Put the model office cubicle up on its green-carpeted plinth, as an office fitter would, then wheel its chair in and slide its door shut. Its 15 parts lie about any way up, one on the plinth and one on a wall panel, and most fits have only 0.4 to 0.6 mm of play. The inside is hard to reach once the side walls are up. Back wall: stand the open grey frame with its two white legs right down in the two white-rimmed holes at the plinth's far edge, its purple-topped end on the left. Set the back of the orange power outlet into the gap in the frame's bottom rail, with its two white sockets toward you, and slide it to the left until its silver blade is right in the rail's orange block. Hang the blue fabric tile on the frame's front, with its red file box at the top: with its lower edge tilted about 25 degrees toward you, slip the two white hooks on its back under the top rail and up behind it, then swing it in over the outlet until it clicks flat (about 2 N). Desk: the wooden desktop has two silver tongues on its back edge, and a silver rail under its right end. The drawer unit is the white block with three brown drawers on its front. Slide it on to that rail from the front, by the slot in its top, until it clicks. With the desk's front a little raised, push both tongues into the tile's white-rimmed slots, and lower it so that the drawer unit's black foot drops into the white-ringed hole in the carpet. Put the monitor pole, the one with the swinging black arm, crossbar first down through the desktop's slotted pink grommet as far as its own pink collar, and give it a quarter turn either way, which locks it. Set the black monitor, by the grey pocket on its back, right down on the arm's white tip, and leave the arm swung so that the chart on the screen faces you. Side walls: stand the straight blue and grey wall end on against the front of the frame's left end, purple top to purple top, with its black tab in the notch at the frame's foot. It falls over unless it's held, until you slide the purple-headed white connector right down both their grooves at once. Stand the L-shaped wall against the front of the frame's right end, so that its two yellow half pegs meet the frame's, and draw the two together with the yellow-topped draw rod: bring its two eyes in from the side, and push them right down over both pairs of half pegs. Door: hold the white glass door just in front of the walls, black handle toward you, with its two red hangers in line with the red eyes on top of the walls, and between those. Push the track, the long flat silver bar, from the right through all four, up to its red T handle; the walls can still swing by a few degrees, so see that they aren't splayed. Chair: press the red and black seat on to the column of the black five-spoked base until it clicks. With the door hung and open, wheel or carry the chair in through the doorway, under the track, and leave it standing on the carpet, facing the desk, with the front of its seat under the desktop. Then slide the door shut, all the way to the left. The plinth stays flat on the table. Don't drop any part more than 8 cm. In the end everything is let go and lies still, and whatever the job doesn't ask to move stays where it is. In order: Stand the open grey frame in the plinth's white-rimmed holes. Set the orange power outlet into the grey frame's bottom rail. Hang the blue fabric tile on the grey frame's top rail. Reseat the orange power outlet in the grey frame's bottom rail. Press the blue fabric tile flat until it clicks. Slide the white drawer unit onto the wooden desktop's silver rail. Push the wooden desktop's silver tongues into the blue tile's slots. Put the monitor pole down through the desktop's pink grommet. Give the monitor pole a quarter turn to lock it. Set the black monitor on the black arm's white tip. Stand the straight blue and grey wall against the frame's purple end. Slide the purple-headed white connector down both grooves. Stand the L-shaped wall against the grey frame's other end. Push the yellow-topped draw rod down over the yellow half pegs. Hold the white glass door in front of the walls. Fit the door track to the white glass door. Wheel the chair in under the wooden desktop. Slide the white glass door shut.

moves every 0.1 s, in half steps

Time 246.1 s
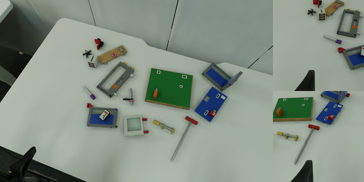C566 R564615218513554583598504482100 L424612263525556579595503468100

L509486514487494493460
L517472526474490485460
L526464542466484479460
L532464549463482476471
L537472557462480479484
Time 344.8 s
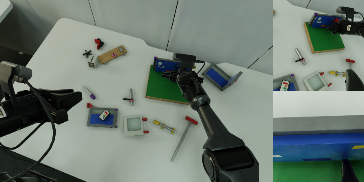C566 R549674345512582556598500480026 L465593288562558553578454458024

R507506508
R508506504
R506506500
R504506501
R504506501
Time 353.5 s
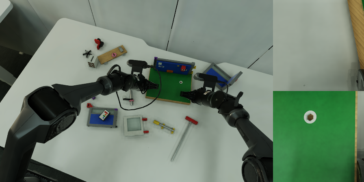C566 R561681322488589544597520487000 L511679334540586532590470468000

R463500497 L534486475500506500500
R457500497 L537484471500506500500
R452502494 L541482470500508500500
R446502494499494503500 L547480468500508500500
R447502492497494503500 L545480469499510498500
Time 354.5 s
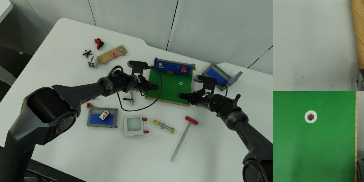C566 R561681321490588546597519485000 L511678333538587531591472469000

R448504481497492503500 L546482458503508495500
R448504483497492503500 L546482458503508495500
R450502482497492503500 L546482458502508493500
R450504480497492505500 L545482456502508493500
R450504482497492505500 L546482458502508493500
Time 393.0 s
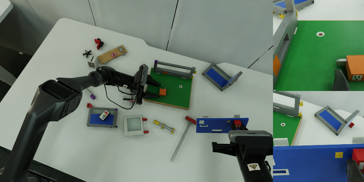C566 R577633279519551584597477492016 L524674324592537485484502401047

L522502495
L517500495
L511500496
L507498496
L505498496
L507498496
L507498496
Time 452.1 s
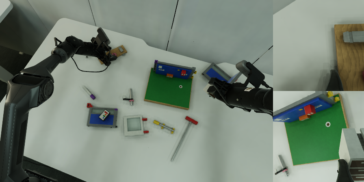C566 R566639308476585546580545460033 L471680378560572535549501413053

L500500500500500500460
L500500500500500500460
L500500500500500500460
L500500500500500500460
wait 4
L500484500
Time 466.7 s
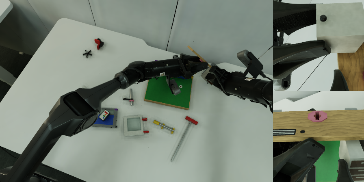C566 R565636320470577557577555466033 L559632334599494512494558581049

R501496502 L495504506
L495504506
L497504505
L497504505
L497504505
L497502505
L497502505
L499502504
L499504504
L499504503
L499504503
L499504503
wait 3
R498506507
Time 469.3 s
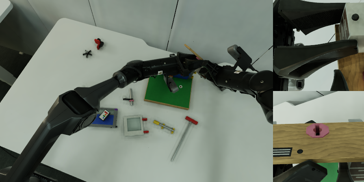C566 R562642329470576557577555468033 L556634338599496516490558581049

R506510513 L507492487
R508504499 L509490482
R512498490 L509490482
R511492482 L510490484
R512488477 L508492487
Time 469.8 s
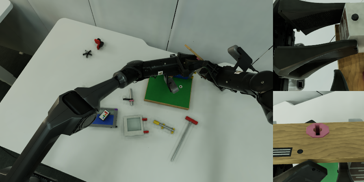C566 R562642328470577557577554467033 L557634337599495515491558581049

R508490485 L504494492
R506494492
R506498498 L497502505
R504498499 L498502507
L498502507
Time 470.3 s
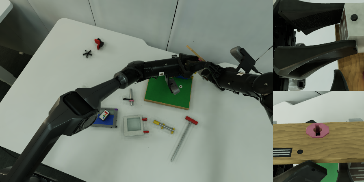C566 R563640326471577557577554466033 L558633335599494513493558581049

L496502508
L496502508
L496502508
L496502508
L496502508
L496502508
L496502508
L496502508
L497502505
L497502505
L499502503
hold
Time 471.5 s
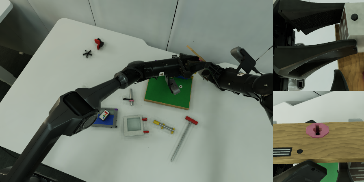C566 R564640326471577558577554467033 L558633335599494513493558581049

hold
L503500497500500500514
L506496492502502499511
L493498490502502499509
L481504491
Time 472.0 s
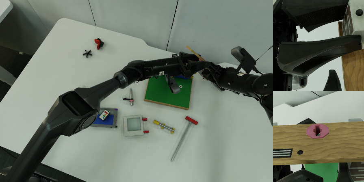C566 R564640326472576558577554467033 L557631335599494513493557582059

L469510489
L464512486
L462500491495500497500
L458492501491496499500
R479502486508502493490 L451474509482488497500
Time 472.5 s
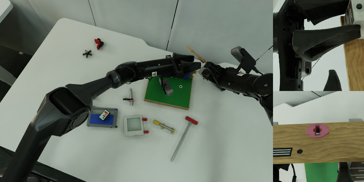C566 R564641326472576558577554466033 L550629333599493514493560580059

R460504473518504484490 L444460516475482495500
R459500475520502483490 L456466514477486495500
R451508490523502480490 L452466515475484495500
R446528494522500476490 L443462520471480495500
R446538494517498476490 L443466520473480494500
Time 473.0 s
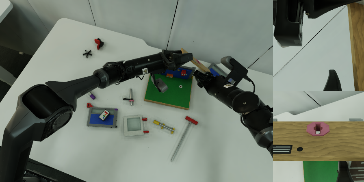C566 R557641324485569571581549469033 L540622335596495526486573567059

R444554488516498470490 L448452529470476491500
R441570481514496464490 L451434537467474487500
R444580468511496457490 L448420542464472484500
R446590454506494454490 L446406542464470480500
R451606446498490448490 L442400542467470475500
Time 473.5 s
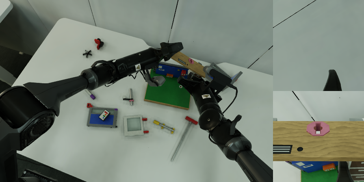C566 R552642324506551586588538471034 L531617340590504544476588541059

R455618445491488446490 L439392540468470472500
R466628460488490449490 L443388526469474468500
R489586491504498459490 L445436519461476477500
R504548520515502468490 L445484518455476483500
R505540530516500476490 L446500515451478484500
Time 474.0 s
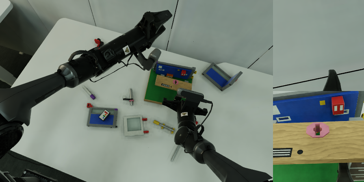C566 R548665318517553583596509474033 L520595345580498560489598518059

R501538537512498484490 L444498509452478482500
R499532544509498489490 L442494508452478482500
R504524551506498494490 L440496504454478481500
R509520556505500496490 L441500500454478479500
R511510541 L444506495454480479500
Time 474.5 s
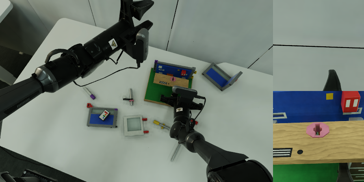C566 R548672327519549585597504475033 L509588345570505571505599489059

R507506521 L443508493454480479500
R501502508 L444510488455480477500
R500500506 L445512486455480477500
R498500507 L446516483455482477500
R497500505 L448518481455482477500
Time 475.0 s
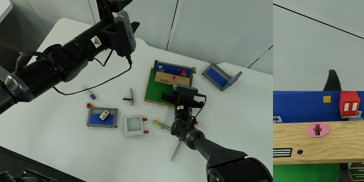C566 R549673328520548585597504475033 L498584341562514577525590464059

R499500504 L448520476454482475500
L449522472456482474500
L452524469456482474500
L454526466456484474500
L455528464456484474500
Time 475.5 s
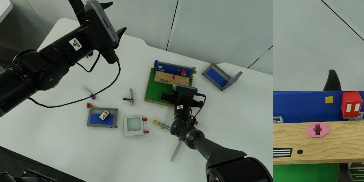C566 R549673328520548585597504476033 L487583335556523580547570446059

L456530461456484474500
L460532458454484475500
L461532456454484475500
L462534453456484474500
L463536451457484476500
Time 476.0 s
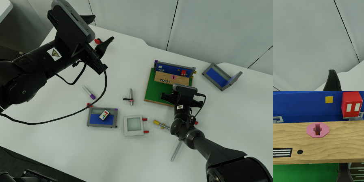C566 R549673328520548585597504476033 L479583325554533578566540437059

L465538448457486476500
L468538445457486476500
L471538442457486476500
R500500500 L473538441456486474500
L476540438454488475500
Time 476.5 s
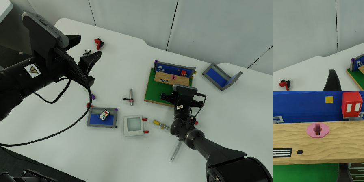C566 R549673328520548585597504476033 L472585313553543573578509438059

L478540436454490475500
L481542433454490475500
L480542431454490475500
L483540432455490478500
L487538439460492481500
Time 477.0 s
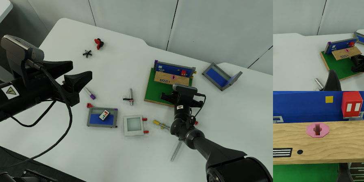C566 R549673328520548585597504476033 L468588300558550564581477446059

L490536449466494486500
L497532470477496493500
L498530475480498496500
L497528478482498495500
L497528476482498497500
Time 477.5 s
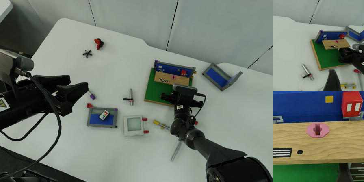C566 R549673328520548585597504476033 L466589293560553559580463452059

L499528477482498497500
L498528480485498499500
L498528480485500499500
L500528479485500499500
L500526481485500500500
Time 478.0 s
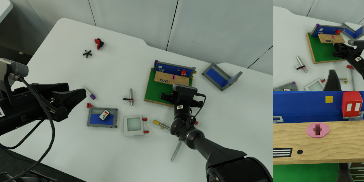C566 R549673328520548585597504476033 L465590290562554557579456456059

L501524489490500501500
L500524494492502502500
L501522497495502506500
L501522497495502506500
L502522499495502506500
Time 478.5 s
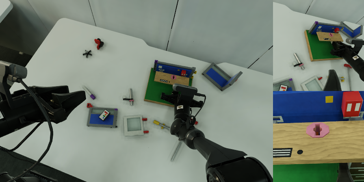C566 R549673328520548585597504476033 L465591288562555556578453458059

L500522500495502506500
L500518500495502506500
L502514499
L502508499
L501504502
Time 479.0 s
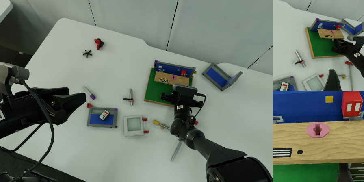C566 R549673328520548585597504476033 L465592288562556555578454458059

L501504502
hold
hold
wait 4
R501500502499500496490
R504498505497500497490
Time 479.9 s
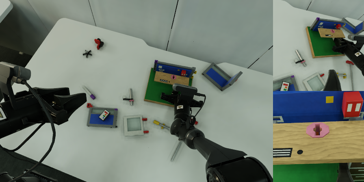C566 R549673329520548586597503476033 L465592288562557554579455458059

R504500507
R505502509
R505502509
R507504508
R506504505
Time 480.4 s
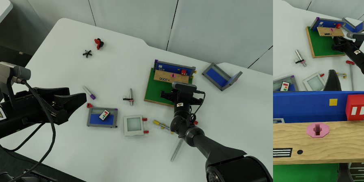C566 R549672331519548585597502477033 L465592288562557554579455458059

R505504503
R504502501
R504502501
R504502501
R504502501
R504502499
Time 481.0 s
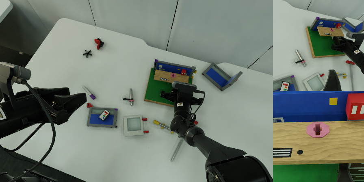C566 R549673331520549585597502477033 L465592288562557554579454458059

R504502499
R504502501
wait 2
R504500499497502497490
R505498496496504495490
R504500499496504495490
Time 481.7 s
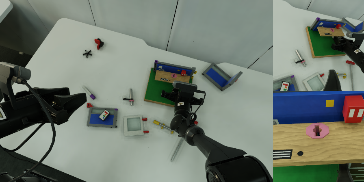C566 R550673331522550584597500475033 L465592288562557554579454458059

R498500501
hold
hold
R497500497
R497500497
R497500497
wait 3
R501502502
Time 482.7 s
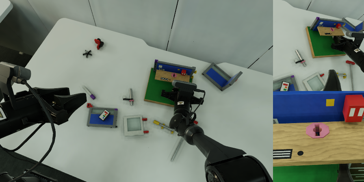C566 R550673331523550584597499475033 L465592288562557554579454458059

R499502504503502501490
R501502508504502501490
R502504512506500500490
R503504510510500499490
R501504508512500498490
R497506505514500498490
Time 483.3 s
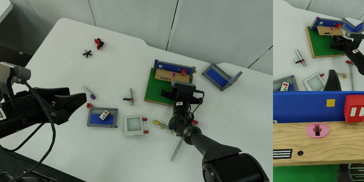C566 R550673332524545586596499474033 L465592288562557554579454458059

R497508503514498498490
R496506501510498499490
R496506501
R497506499
R497504499
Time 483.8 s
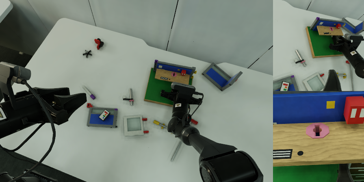C566 R550674333524540588596500473033 L465592288562557554579454458059

R497504499
R497504499
R497504499
R497504499
R497504499
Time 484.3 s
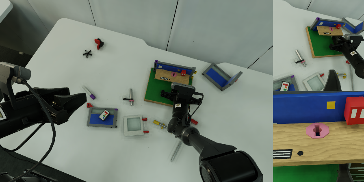C566 R550674333524540588597500474033 L465592288562557554579454458059

hold
hold
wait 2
R499502498500500500514 L506508511508508512460
R499502498500500500511 L513516521514516525460
R498496486500500500509 L518520530519524534472
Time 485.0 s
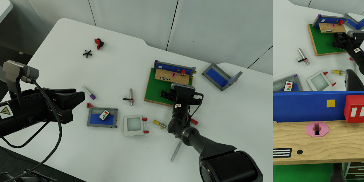C566 R550675333524541588597500474044 L466596289560560552580461454021

R494488475 L519516534523528539492
R490476468501498502500 L520514536525532538500
R482462470 L521516533523532539500
R483448478504496505500 L520520531523534539500
R481440487504494507500 L520520529522534537500
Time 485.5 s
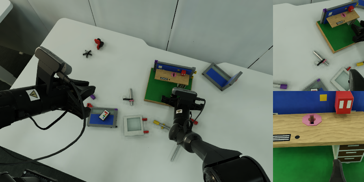C566 R550671326523542588597500474044 L471602297554569549575488435017

R482424491502492512500 L519522526520534538500
R482414491499488515500 L519522526520532536500
R487430492498488513500 L514514519515524527500
R489430487497488511500 L511512515512522524500
R496426480497488511500 L511512515512524524500
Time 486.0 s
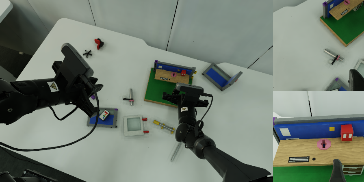C566 R547657324514543589598508481044 L474607301548575546562508422017

R496416474495488512500 L512514517512526525500
R496412468497488511500 L514516517514526525500
R496416461495486512500 L514518517512526525500
R497420459495486510500 L514516517512526525500
R499424452494486508500 L512516517512526524500
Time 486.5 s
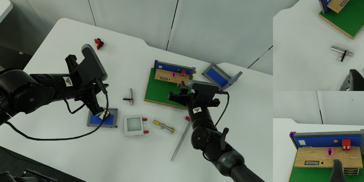C566 R547639317503546589598515489044 L477613305543579543546522414017

R501426445495488506500 L511518515512526524500
R500428441495488506500 L513518515512528524500
R503434438493488504500 L513520515512528525500
R505436436493486504500 L514520517512528525500
R507438435492486502500 L513520515512528524500
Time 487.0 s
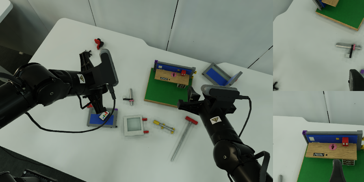C566 R548625305494549587598519496044 L480619308538583541526533409017

R510440432492488501500 L511520515512528524500
R512442431491490499500 L513520515510528524500
R515446428491490497500 L513520515510528524500
R518450425489494493500 L513520515509528522500
R522456424487496493500 L511522513509528522500
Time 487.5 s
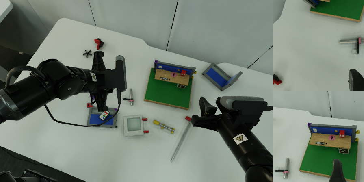C566 R551613291489553584599517502044 L483625311533586539504540408017

R528460422487498493500 L511522513509528522500
R532464421487500492500 L511524513509530522500
R532468421488502489500 L511522513509530522500
R533470420488504489500 L512522511509530522500
R537474419488506489500 L512522511509530522500
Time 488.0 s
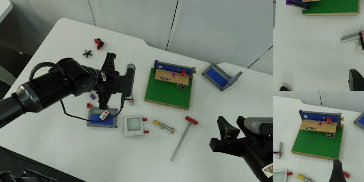C566 R558606275494560580599510499044 L485632313529589537482543411017

R537476417486508490500 L512524511507530523500
R537478417488510489500 L510526512507528523500
R524484444492508494500 L510532512508534527500
R514486470 L512536513509538529500
R505490490 L513542515510542531500
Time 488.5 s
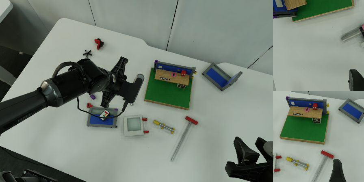C566 R564604263501566575600505494044 L488640316522591535456541420017

R501490496 L513544515508544531500
R499488498 L512544513508544531500
R499488498 L512544511508544531500
R499488498 L512544511508546531500
R499492498 L512546511505546530500
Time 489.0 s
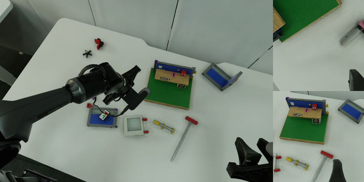C566 R564603263501565576600505494044 L491652318514594532428532439017

R500496500 L509546510505546530500
L509546508505546530500
L509546508505546530500
L507546508503546530500
L506542506503542529500
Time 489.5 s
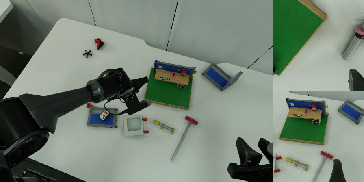C566 R564602263501565576600505494044 L493663319507595531408518465017

L504536505503538524500
L501528504502532520500
L501514504502522514500
L502508506504518511500
L502506506504516511500
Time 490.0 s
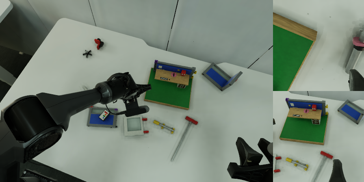C566 R564602263501565576600505494044 L494670320502595530402509480017

L502508506504518511500
L501508504502518512500
L501508504502518512500
L501508504502516512500
L499504503503512510500
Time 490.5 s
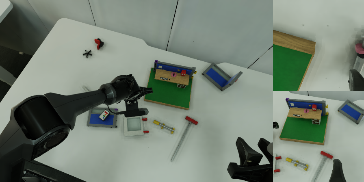C566 R564602263501565576600505494044 L494674320500595530401504490017

L497498503502508508500
L499492503502506506500
L499492503502506506500
L499492503502504506500
L497492503
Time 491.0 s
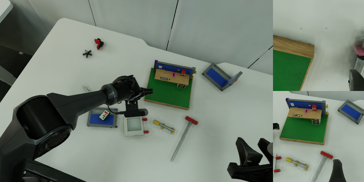C566 R564602263501565576600505494044 L494674320499595530400502492017

L497492503
L499494503
hold
hold
hold
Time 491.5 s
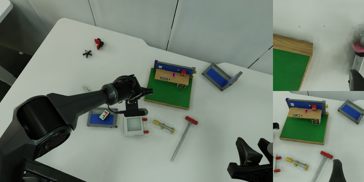C566 R564602263501565576600505494044 L494673320498595531400500493017

hold
L499508503
L497516505
L498522507
L499524509
L501522510
L504520511
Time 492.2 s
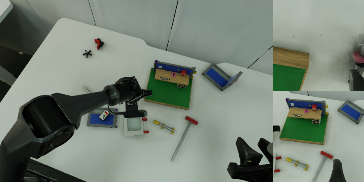C566 R564602263501565576600505494044 L494677320496595530400498494017

L504518513
L502518514
L502514512
L501508510
L502504508
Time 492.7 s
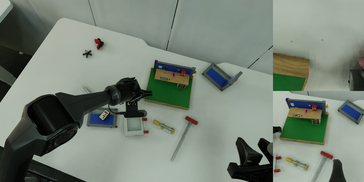C566 R564602263501565576600505494044 L494680321496595530400498495017

L502502508
L502502508
L502502506
hold
hold
